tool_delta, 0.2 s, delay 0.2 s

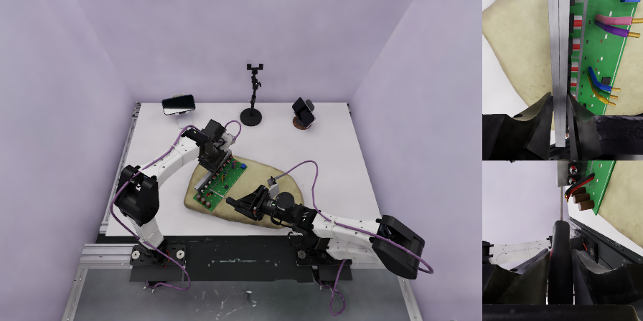R -9 814 299, -85 28 44, 22 96 -18, 26. L -111 858 466, 17 95 25, 82 0 -57, 16. Camera 970, 0 86 51, 100 0 0

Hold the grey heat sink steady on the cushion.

R488488504502501499474 L475508514498488499484
